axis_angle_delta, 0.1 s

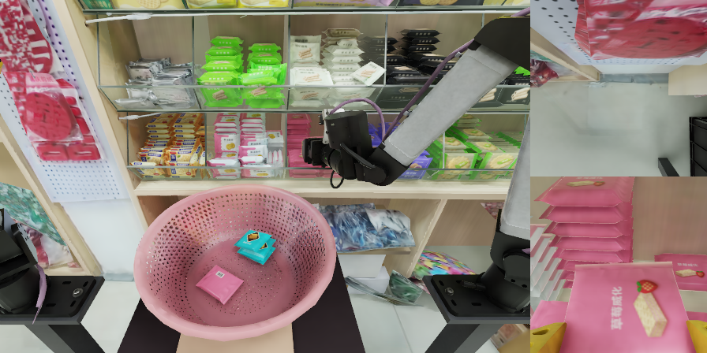R 355 -151 108, 96 12 -25, 12 -99 0, 56. L 271 571 307, 47 1 -88, 1 -100 -1, 94. Camera -246 -7 415, 83 0 -56, 0 -100 -1

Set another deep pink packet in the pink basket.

right position: -0.5 -0.3 0.1; rotation: -0.64 0.56 -0.53 0.7; gripper: 5.4
left position: 0.0 0.0 0.0
